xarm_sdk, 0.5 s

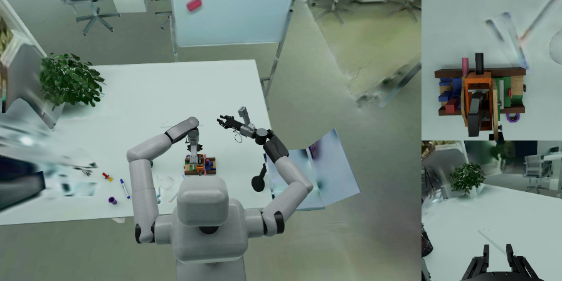R 623 -104 262, 60 79 -15, 77 -61 -16, 26. L 496 54 110, 1 0 -100, 2 100 0, 6. Camera -170 4 1345, 51 -3 -86, -6 -100 0
right.set_servo_cartesian([622.8, -104.2, 261.6, -132.5, -77.6, 4.7])
right.set_gripper_position(317)
left.set_servo_cartesian([496.1, 54.0, 110.2, -180.0, 0.4, 178.7])
left.set_gripper_position(71)

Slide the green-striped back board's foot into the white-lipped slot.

right.set_servo_cartesian([622.8, -104.3, 261.4, -132.6, -77.5, 4.8])
right.set_gripper_position(326)
left.set_servo_cartesian([482.5, 54.6, 110.2, -180.0, 0.3, 178.6])
left.set_gripper_position(0)
